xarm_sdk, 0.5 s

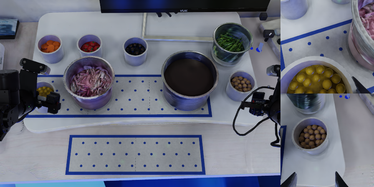R 402 -338 125, 73 3 -68, -7 -99 -11, 43. L 457 254 75, 67 -21 -71, -30 -95 0, 78. Camera -2 -2 857, 50 -2 -86, -2 -100 1
right.set_servo_cartesian([401.8, -337.6, 125.3, -170.6, -46.1, -10.7])
right.set_gripper_position(418)
left.set_servo_cartesian([457.5, 254.5, 74.5, 179.9, -44.6, -17.7])
left.set_gripper_position(752)

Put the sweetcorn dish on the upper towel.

right.set_servo_cartesian([482.6, -345.6, 128.0, -164.8, -45.1, -21.5])
right.set_gripper_position(407)
left.set_servo_cartesian([496.8, 280.5, 54.0, 179.7, -44.0, -17.0])
left.set_gripper_position(534)
